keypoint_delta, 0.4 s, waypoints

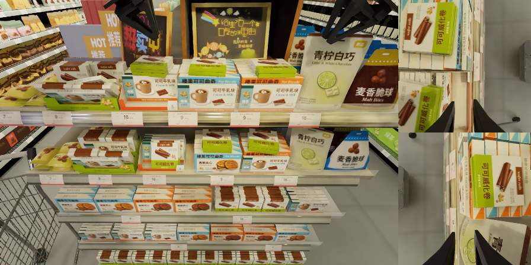R 287 80 471, -46 87 19, 1 -21 98, 20. L -100 77 477, 47 87 18, 1 19 -98, 19. Base. Head 0 36. Camera 281, 0 59 81, 100 0 0

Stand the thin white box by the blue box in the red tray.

R453524505505503492505503502 L554522507496503488497505497 B500500500
